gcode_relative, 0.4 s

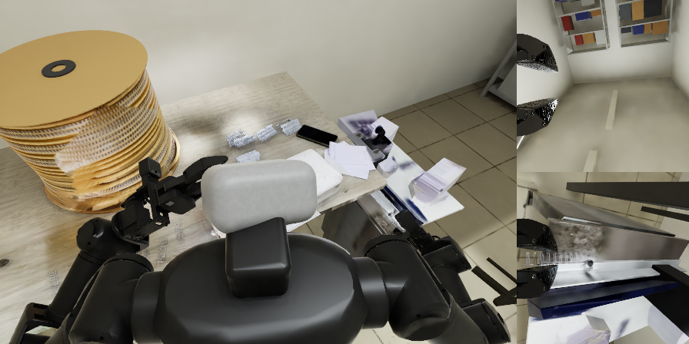R 415 -581 -217, 70 -10 -71, 32 -84 44, 17. L 273 50 386, 21 -87 44, -23 39 89, 36. Camera -144 1 849, 65 -2 -76, -6 -100 -2

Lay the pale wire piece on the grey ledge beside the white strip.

T1 G91 G1 X0.4 Y0.6 Z-4.1 A0.0 B0.0 C0.0 S1.0
